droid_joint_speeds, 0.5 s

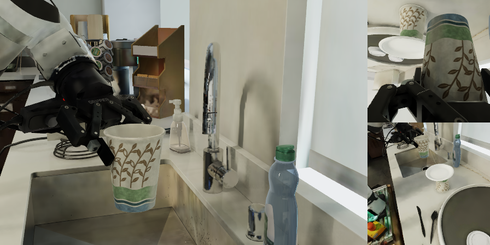R joints 28 -21 4 -146 -57 110 117, 436 52 228, 40 -68 -61, 85 52 -2, 78. Camera 337 -516 416, 29 93 -24, 95 -30 0

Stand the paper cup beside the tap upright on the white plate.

[-0.14, -0.13, -0.12, -0.12, -0.09, 0.06, -0.05, 0.11]
